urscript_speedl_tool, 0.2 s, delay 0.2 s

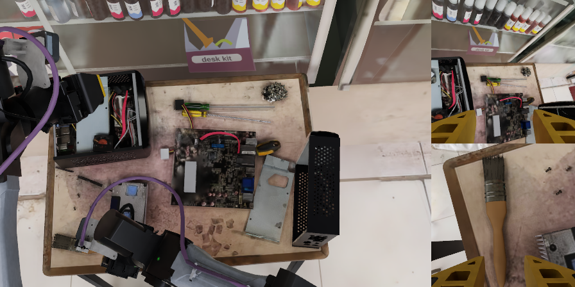R -202 994 130, -58 80 15, 26 0 97, 26. L -204 718 343, 46 61 65, 85 -51 -12, 41. Camera 1053, 0 95 33, 100 0 0

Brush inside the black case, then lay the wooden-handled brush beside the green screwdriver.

speedl(in_tool([-0.002, -0.001, 0.013, 0.00, 0.00, 0.00]), a=5) # right
rq_move(184) # right
speedl(in_tool([0.000, 0.000, 0.002, -0.01, 0.00, -0.03]), a=5) # left
rq_move(145) # left
